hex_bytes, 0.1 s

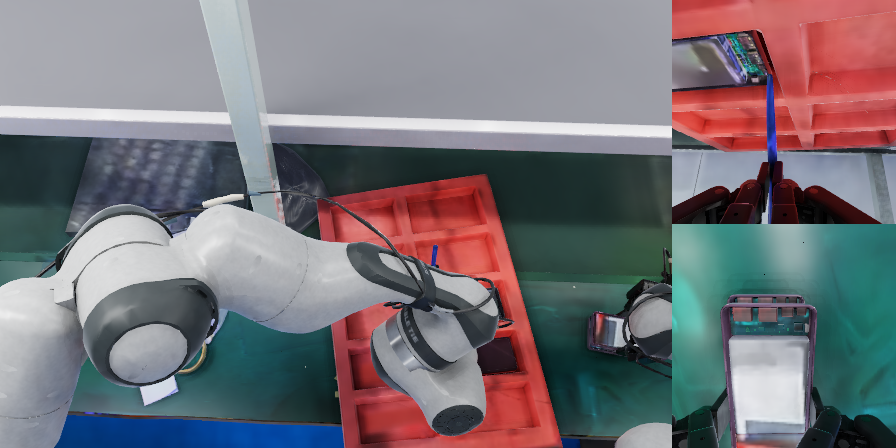R 509 1090 355, -12 99 3, -20 0 -98, 65. L 167 1029 452, 4 54 84, -100 1 4, 8. Camera 1130, -1 88 47, 100 1 0

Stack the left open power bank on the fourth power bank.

811801821800800800805805803804800800800FFF
